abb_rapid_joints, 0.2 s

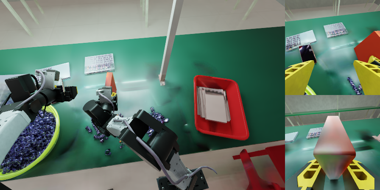R joints 43 122 68 26 51 24, 462 26 103, 94 -19 -30, -21 -98 -4, 29. L joints 6 100 73 -14 20 13, 490 221 186, 75 -27 -60, -31 -95 3, 94. Camera 68 -68 705, 50 -11 -86, -21 -98 0
T_ROB_R: MoveAbsJ [43.1,122.3,68.4,26.0,51.0,24.3], vmax, fine, tool0;
T_ROB_R: g_MoveTo 28.7;
T_ROB_L: MoveAbsJ [5.5,99.6,73.3,-13.8,20.5,13.3], vmax, fine, tool0;
T_ROB_L: g_MoveTo 93.7;

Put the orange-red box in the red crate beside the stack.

T_ROB_R: MoveAbsJ [37.1,109.0,62.1,18.1,42.3,19.4], vmax, fine, tool0;
T_ROB_R: g_MoveTo 16.6;
T_ROB_L: g_MoveTo 93.9;
